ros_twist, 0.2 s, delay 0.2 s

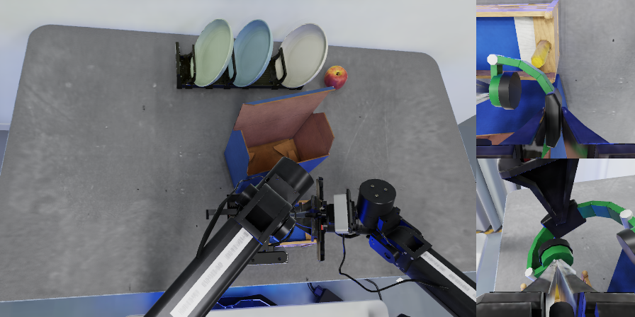R 267 -9 205, 12 93 -35, 98 -16 -8, 0. L 281 62 220, 23 -12 -97, 0 99 -12, 14. Camera 145 206 860, 35 -18 -92, -5 -98 17

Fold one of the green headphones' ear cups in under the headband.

right_twist: {linear: {x: 0.059, y: -0.120, z: 0.031}, angular: {x: 0.00, y: 0.00, z: -0.01}}
right_gripper: {position: 0.000}
left_twist: {linear: {x: -0.001, y: -0.001, z: 0.000}, angular: {x: -0.01, y: 0.00, z: -0.01}}
left_gripper: {position: 0.001}
